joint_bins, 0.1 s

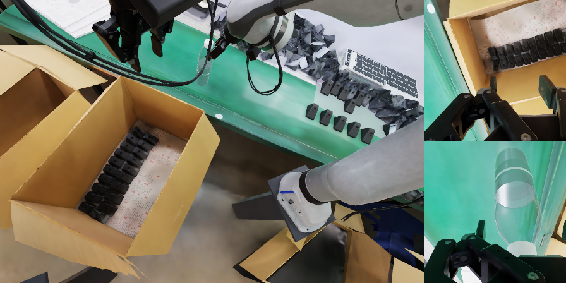R joints -3 9 18 -133 35 163 -58, 591 -308 189, 34 32 -88, -68 74 0, 87. L joints -10 20 -55 -81 16 93 -93, 368 -37 424, 0 0 -100, -50 87 0, 52. Camera 75 -1 715, 29 -29 -91, -36 -91 18

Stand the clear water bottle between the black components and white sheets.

122 130 136 128 154 133 103 255 128 128 128 128 128 128 128 153
